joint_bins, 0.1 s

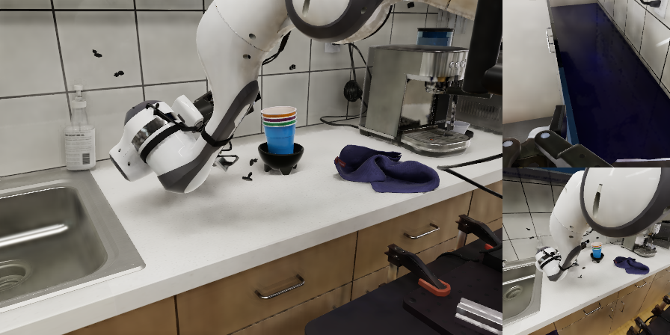R joints 30 71 2 -65 -90 59 130, 663 80 225, 14 -93 33, 99 15 1, 87. Camera -131 572 385, 79 -50 -35, -54 -84 0

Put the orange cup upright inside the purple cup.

128 128 128 128 128 128 128 255
